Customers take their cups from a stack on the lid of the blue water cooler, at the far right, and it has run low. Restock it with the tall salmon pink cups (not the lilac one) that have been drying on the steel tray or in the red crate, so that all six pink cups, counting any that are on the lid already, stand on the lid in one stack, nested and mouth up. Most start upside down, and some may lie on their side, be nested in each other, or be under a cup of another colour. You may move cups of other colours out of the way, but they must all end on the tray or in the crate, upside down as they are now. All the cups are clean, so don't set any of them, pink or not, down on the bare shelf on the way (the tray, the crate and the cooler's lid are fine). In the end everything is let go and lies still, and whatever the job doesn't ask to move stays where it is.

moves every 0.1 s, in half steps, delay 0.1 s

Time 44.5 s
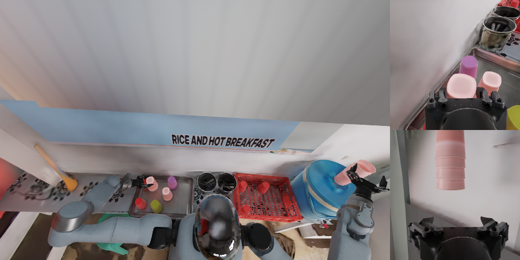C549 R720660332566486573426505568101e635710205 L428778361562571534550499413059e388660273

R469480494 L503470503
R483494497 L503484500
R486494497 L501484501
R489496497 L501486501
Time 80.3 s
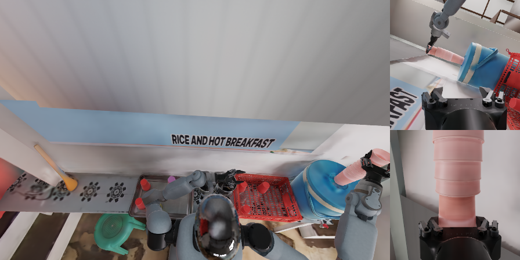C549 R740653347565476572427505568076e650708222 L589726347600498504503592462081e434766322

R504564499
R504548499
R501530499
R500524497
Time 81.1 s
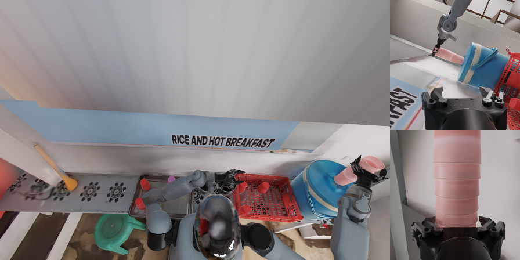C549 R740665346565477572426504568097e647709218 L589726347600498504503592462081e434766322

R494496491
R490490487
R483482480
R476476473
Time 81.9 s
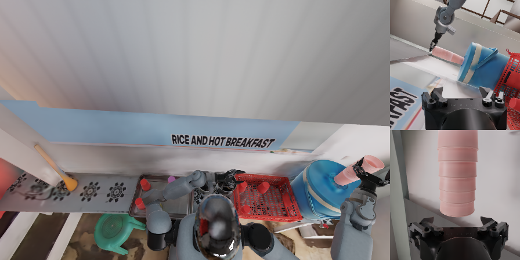C549 R733658338565477572427505568100e643710213 L589726347600498504503592462081e434766322

R476476476
R482480481
R490490490
R497496494
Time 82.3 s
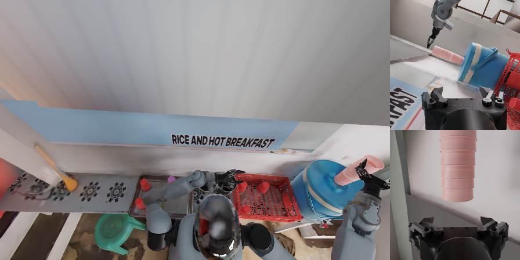C549 R730654334565477572427505568100e640711210 L589726347600498504503592462081e434766322

hold
hold
hold
hold
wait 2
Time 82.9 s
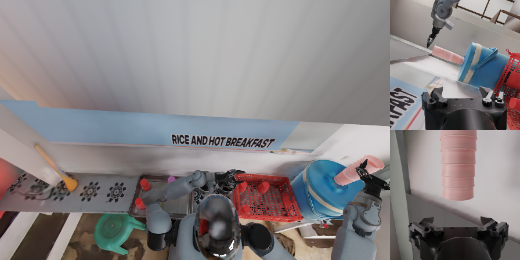C549 R729654334565477572427504568100e640711210 L589726347600498504503592462081e434766322

hold
hold
hold
hold
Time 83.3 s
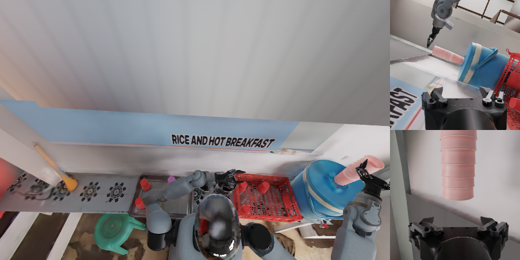C549 R729654334565477572427504568100e640711210 L589726347600498504503592462081e434766322

hold
hold
hold
hold
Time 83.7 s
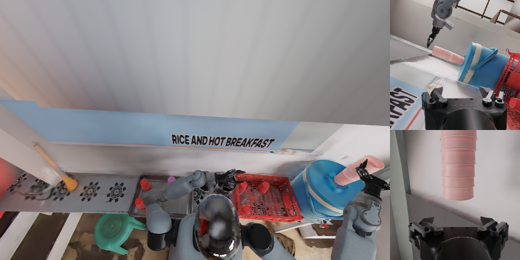C549 R729654334565477572427504568100e640711210 L589726347600498504503592462081e434766322

done
